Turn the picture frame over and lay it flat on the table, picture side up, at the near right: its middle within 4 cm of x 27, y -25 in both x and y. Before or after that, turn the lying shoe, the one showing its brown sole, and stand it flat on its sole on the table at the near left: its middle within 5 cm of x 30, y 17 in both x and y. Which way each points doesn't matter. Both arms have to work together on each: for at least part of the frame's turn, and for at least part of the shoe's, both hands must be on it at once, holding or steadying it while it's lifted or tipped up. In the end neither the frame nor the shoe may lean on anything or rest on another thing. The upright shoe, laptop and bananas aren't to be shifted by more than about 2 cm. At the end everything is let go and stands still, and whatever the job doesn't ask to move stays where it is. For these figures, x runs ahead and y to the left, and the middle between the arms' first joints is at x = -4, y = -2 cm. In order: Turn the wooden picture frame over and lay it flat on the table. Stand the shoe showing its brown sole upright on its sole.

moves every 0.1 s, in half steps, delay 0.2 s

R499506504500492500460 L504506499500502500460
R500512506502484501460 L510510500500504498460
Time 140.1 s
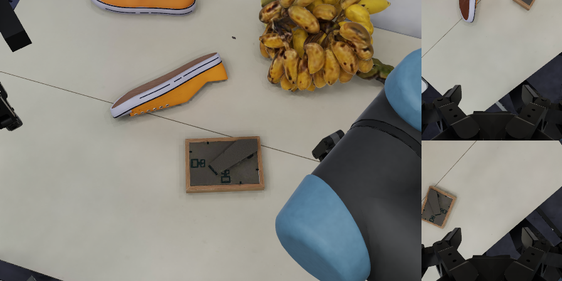C565 R543650296501600499549499413085 L423651335500600499554499416085

R498528517505462503460 L524528498501510496460
R496542526507446504460 L534540498500514494460
R494554534510428506460 L546556495502520491460
R493560537512420507460 L550560496502522491460
R494566541512412507475 L554566495502524491473
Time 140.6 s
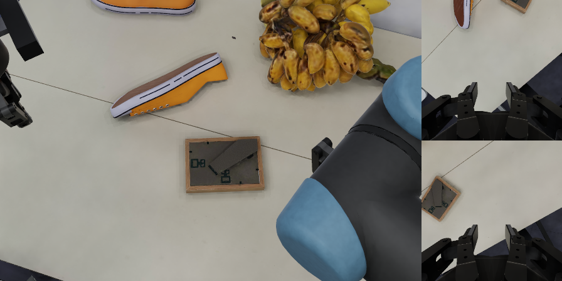C565 R543656300499600504574503432025 L428656335504600500547498412027

R492570543512410507490 L556568494500524492488
R494570541512412507500 L556568492500522492500
R491568537512414507500 L554568493500522492500
R493568537512414507500 L554568493502522491500
R492568541512410507499 L556570492501524489499
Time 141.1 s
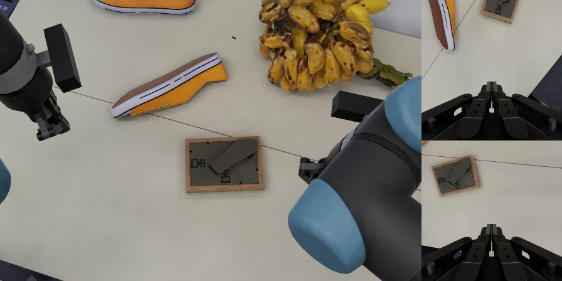C565 R542670310489599511599512496001 L441670334512599501530497405001

R492568541512412507499 L554568493501524489499
R491566537512414505499 L552566493500524492499
R492564535512416505499 L550564494500522492499
R492564535510416506499 L552564493500522492499
R491566539510414508499 L552566493502522491499
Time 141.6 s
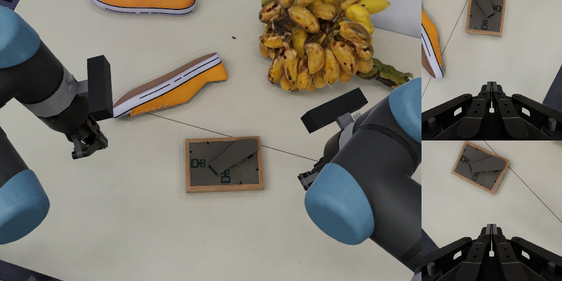C565 R541684319478597509578513561001 L454684333520598499512497401001

R492566541512410507499 L556568492502524491499
R492566541514410507499 L553570491502524491499
R493562539512414507499 L551566491500524492499
R491566537512416507499 L549570492500522492499
R491568537512416505499 L551572491500522492499
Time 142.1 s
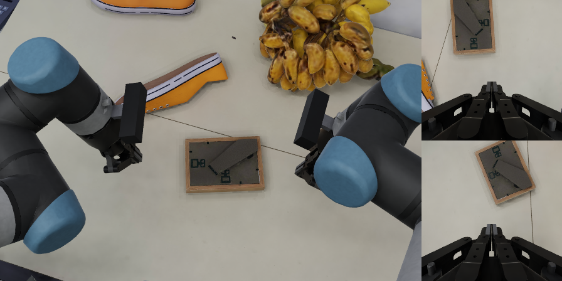C565 R539699328470595499520507598001 L467698332528596497494499400001

R486574528509434504499 L546578493500518494499
R484576520505450503499 L538578495501514496499
R482578509503474503499 L528580495500508500499
R480576503500486502499 L521578495
R483556498 L511558495
